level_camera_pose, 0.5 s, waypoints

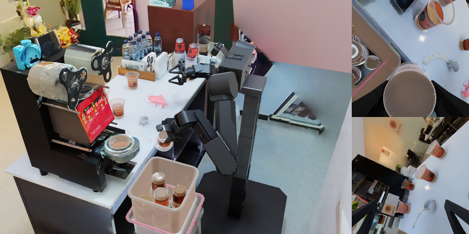R -31 902 1739, -97 9 -22, -4 86 50, 99. L -57 987 1278, -58 77 26, -32 -51 80, 61. Camera 1118, 0 56 83, 100 0 0
R492726685403509478496586550099 L486747570442577526468449580061

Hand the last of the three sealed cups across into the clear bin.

R492726685403509478496586550100 L500758550450586491462487592020
